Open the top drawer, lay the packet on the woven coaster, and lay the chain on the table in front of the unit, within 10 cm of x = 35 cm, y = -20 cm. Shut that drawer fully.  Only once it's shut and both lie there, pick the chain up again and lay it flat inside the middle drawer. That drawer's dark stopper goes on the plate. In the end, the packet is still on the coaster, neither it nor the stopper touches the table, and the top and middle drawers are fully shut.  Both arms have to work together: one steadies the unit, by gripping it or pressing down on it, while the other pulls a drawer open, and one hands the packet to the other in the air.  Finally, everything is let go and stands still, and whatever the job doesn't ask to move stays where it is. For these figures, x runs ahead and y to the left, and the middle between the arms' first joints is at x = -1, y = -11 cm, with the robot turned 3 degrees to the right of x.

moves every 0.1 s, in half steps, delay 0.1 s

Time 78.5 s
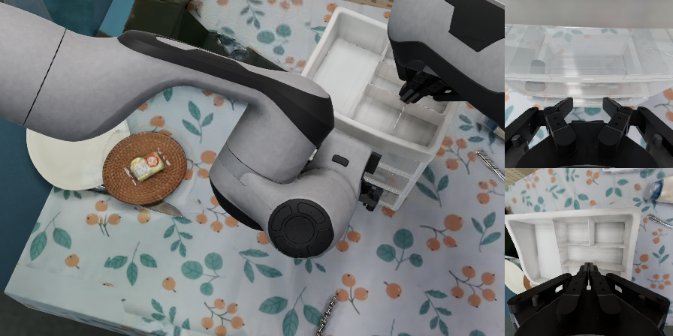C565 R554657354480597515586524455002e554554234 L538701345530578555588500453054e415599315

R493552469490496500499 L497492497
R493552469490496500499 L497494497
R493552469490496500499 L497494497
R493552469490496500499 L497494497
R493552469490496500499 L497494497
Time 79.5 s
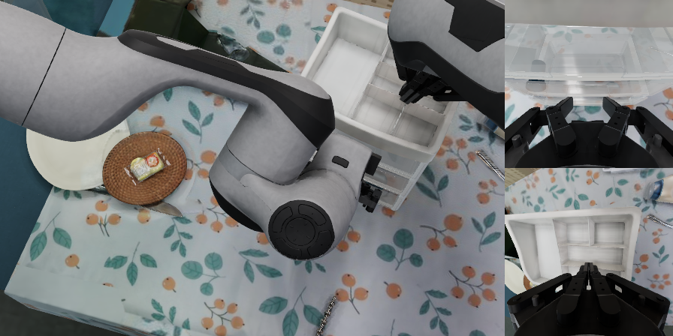C565 R554657354480597515586524455002e554554234 L538701344529578555588500453054e415598315

R493552469490496500499 L500496502
R493552469490496500499 L501498504
R493552469490496500499 L501498504
R493552469490496500499 L501498504
R493552469490496500499 L493502489
R493552469490496500499 L486506476
R493552469490496500499 L475506454
R493552469490496500499 L465506436e467502491
R493552469490496500499 L460504423e459506491
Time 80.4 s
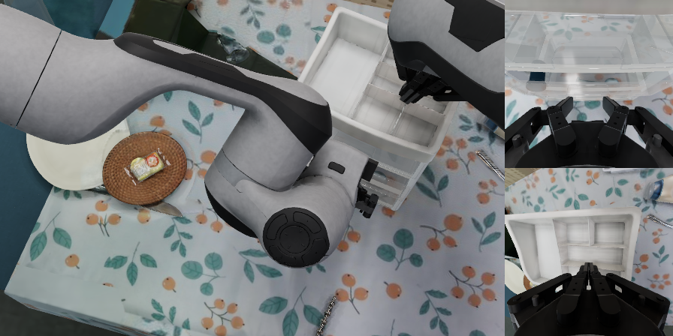C565 R554657354480597515586524455002e554554234 L536701341530578555588500453054e414597314

R493552469490496500499 L456504416
R493552469490496500499 L457504420
R493552469490496500499 L463504428e454526496
R493552469490496500499 L470504441e455536500
R493552469490496500499 L481502463
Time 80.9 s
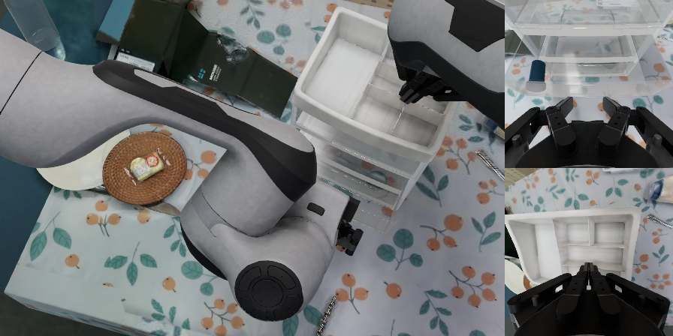C565 R554657354480597515586524455002e554554234 L528701327529578555588501452054e408596311

R493552469490496500499 L485502473
R493552469490496500499 L489504478e459560507
R493552469490496500499 L491504479e457566510
R493552469490496500499 L491504479
R493552469490496500499 L494504481497498495500
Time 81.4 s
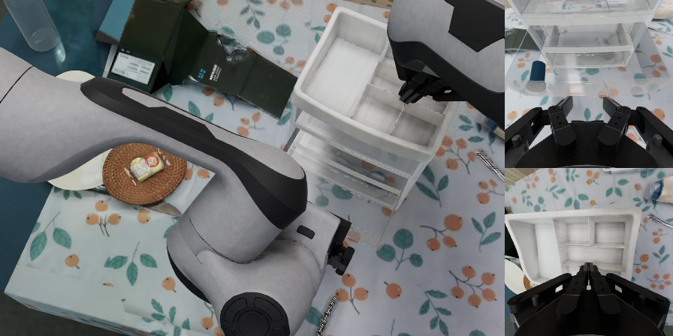C565 R554657354480597515586524455002e554554234 L525701321529577557587503451054e404598311

R493552469490496500499 L494504483497498495500
R493552469490496500499 L494504483497498495500e459570507
R493552469490496500499 L494504485497496497500e461574507
R493552469490496500499 L498504490495496497500
R493552469490496500499 L501504494495496497500
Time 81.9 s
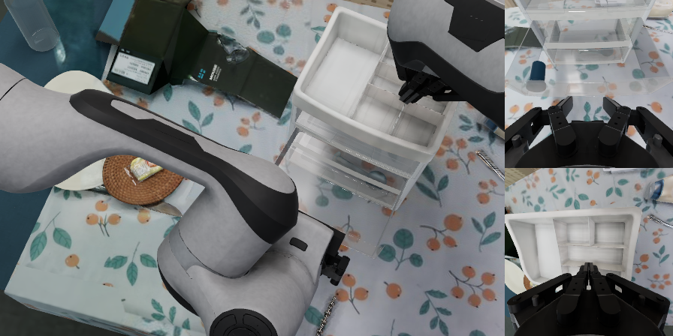C565 R554657354480597515586524455002e554554234 L523701318530577557587503451054e401601311

R493552469490496500499 L504504499495498497500
R493552469490496500499 L504504499495498497500
R493552469490496500499 L504504501497498497500
R493552469490496500499 L504504501497498497500
R493552469490496500499 L504504501497498497500
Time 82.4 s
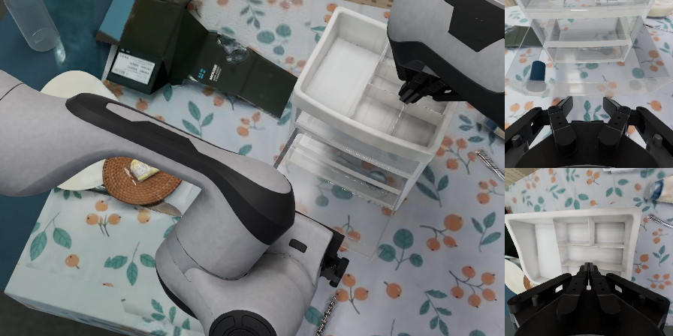C565 R554657354480597515586524455002e554554234 L523701317530577557587503451054e399604311

R495552468490496500499 L504504501495498497500
R495552468490496500499 L504504499495498497500
R493552469490496500499 L504504499
R493552469490496500499 L504502499
R495552468490496500499 L503504497
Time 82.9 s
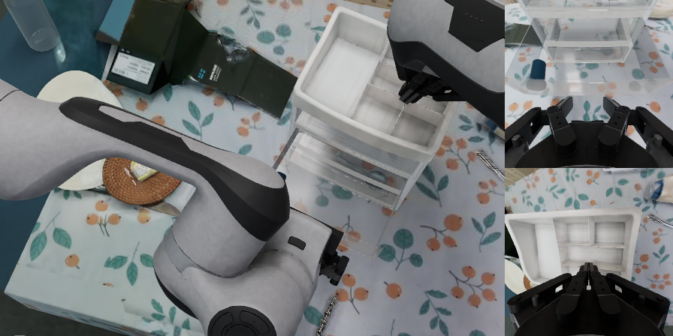C565 R554657354480597515586524455002e554554234 L523701318530577556588500452054e397609312

R495552468490496500499 L503504497
R493552469490496500499 L503504497
R493552469490496500499 L503504497
R495552468490496500499 L503504497500500500488
R493552469490496500499 L503504497500500500488
R493552469490496500499 L503504497500500500491
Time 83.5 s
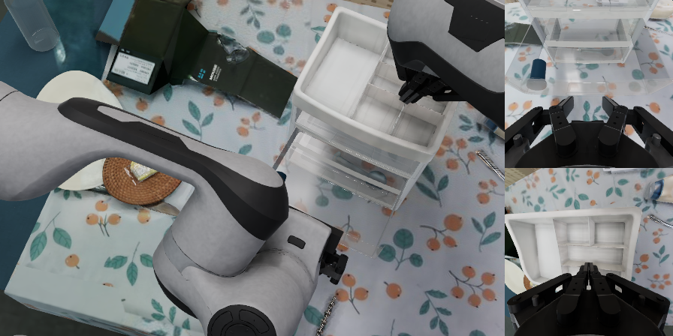C565 R554657354480597515586524455002e554554234 L523701318530577556588500452047e397609312

R495552468490496500499 L502504498
R495552468490496500499 L502504498
R493552469490496500499 L500500500
R493552469490496500499 L500500500
R495552468490496500499
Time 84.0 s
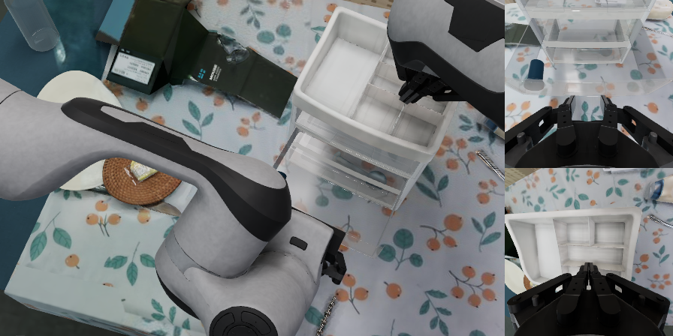C565 R554657354480597515586524455002e554554234 L524701318531577556588500452042e397609312

R495552468490496500499
R493552469490496500499
R493552469490496500499 L491502486495500503500
R495552468490496500499 L483506471489500507500
R495552468490496500499 L480500466489500507500
R495552468490496500499 L480492466493502506500
R495552468493496504499 L478460476497502505489
R495552468493496506499 L474432485499502504489e454480468
R495552468496494509499 L468408495499502504492e440472454
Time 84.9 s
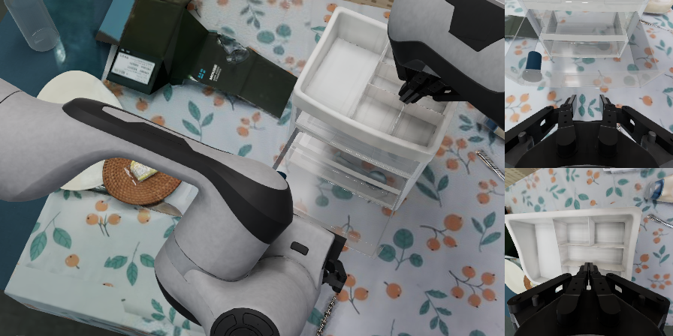C565 R554657354479597515586525455002e554554234 L524699313530580552588498452035e397608311

R495552468495494507499 L465426500
R495552468495494507499 L460426503500500508500
R495552468495494507499 L460426503499500513500
R495552468496494509499 L462414505499500515500
R495552468496494511499 L469432526496496526500
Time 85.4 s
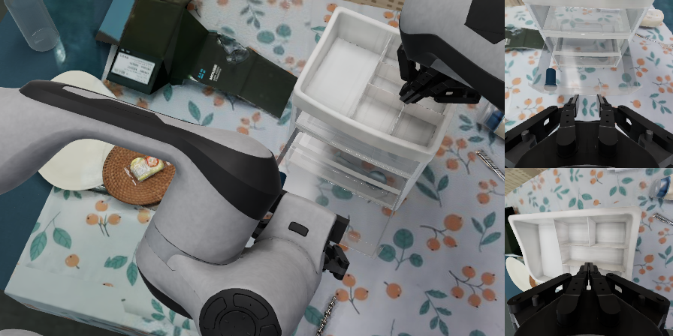C565 R554657354474595517584531456002e554554234 L522684314529581551588498453031e391604307

R495552468499494513499 L475458543492490537500e535452500
R495552468499494513499 L483484559486486546500e574446520
R495552468501494512499 L494498571485486553500
R495552468498494509499 L498508570486486557500
R493552469495494503499 L497516566489488558500
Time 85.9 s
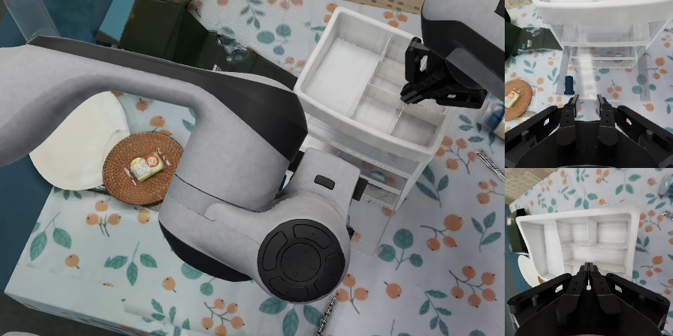C565 R555657354466592521581540458002e555554233 L519678321507588546591514460031e397599308

R493552469494494499499 L484530557488490556500
R493552469494494499499 L476536549489492552500
R493552469494494499499 L468534540490492545500
R493552469492494500499 L466530532492494539500e564472502
R493552469492494500499 L465524527493496532500e551476499
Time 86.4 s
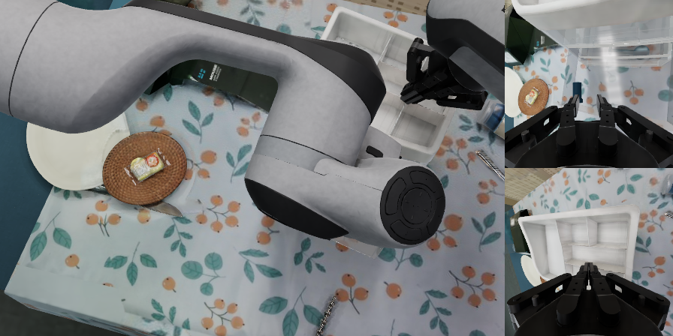C565 R555657354465591522581541458002e555554233 L519684329479589541587536465031e417593313

R493552469492494500499 L466520520492498528500
R493552469492494500499 L467516516494498526500
R493552469492494500499 L468514513493500524500
R493552469492494500499 L470514513493500524500
R493552469492494500499 L470516511493500524500
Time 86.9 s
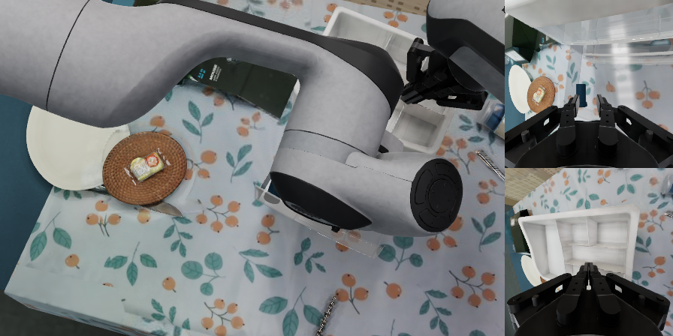C565 R555657354465591522581541458002e555554233 L516688332468586539583545467031e424592314

R493552469492494500499 L473512508492500520500
R493552469492494500499 L477508505493500516500
R493552469492494500499 L477502505493500514500
R493552469492494500499 L476500503492502512500
R493552469491494498499 L476500503492502512500
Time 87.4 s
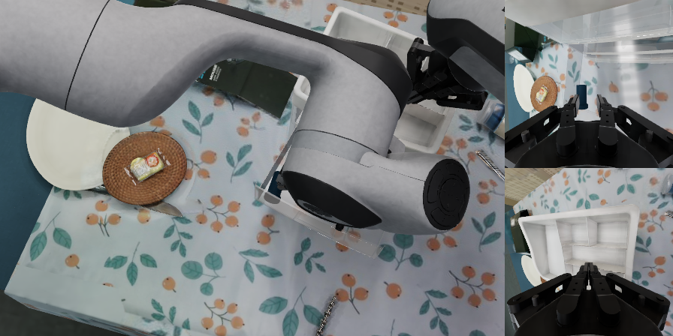C565 R555657354465591522581541458002e555554233 L516690333463585538581549468031e427592314

R493552469491494498499 L476500503494502510500
R493552469491494498499 L480502503496502509500
R493552469491494498499 L486500501497502505500
R493552469491494498499 L492500500
R493552469491494498499
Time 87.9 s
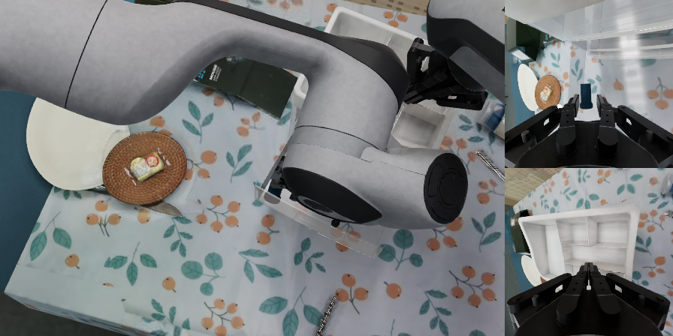C565 R555657354465591522581541458002e555554233 L513690333460584536578552466031e428592314

R493552469491494498499
R493552469491494498499
R493552469491494498499
R493552469491494498499 L497504507502486498500
R493552469491494498499 L496508511503472497500
R493552469491494498499 L495514513503474497500
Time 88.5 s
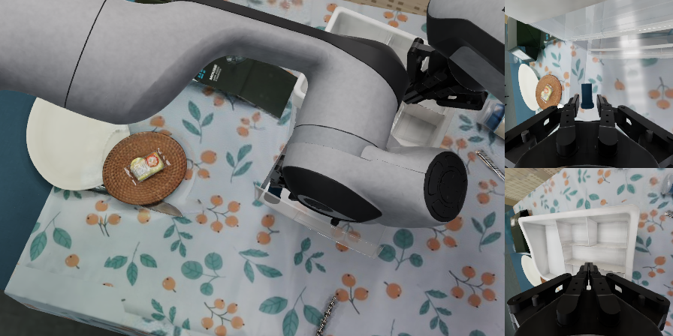C565 R555657354465591522581541458002e555554233 L512690334459584535579552467031e428591314

R493552469491494498499 L496518511504482499500
R493552469491494498499 L501518504502490500500
R495552468491494498499 L498522502502492500500
R495552468491494498499 L495526503502494500500
R495552468491494498499 L495526503502494500500
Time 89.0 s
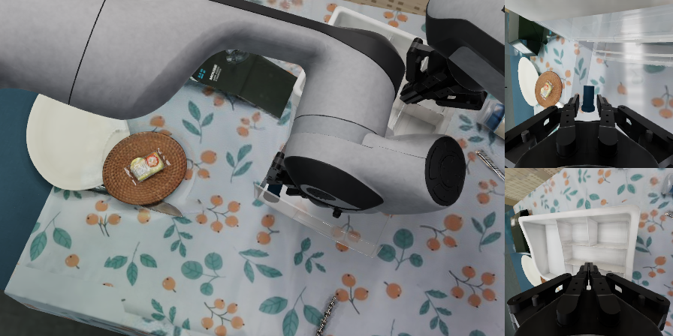C565 R554657354465591522581541458002e555554233 L511690336457584533581552473031e428592314

R495552468491494498499 L495530505502494500500
R497552468491494498499 L497532505
R497552468491494498499 L499530504
R497552468491494498499 L501526504
R497552468491494498499 L503522503503496497469e505508505
